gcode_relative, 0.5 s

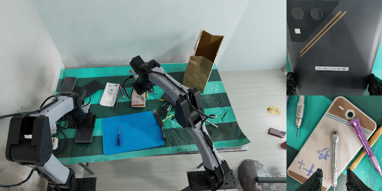R 455 -17 66, 22 13 -97, 52 -86 0, 30. L 274 276 30, -3 -1 -100, -4 -100 1, 81. Camera -109 5 864, 56 -3 -83, -6 -100 0

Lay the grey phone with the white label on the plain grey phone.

T1 G91 G1 X2.0 Y-0.1 Z-12.5 A0.0 B-0.5 C-0.2 S30.2
T2 G91 G1 X1.2 Y-0.3 Z31.8 A0.0 B0.0 C0.2 S92.8
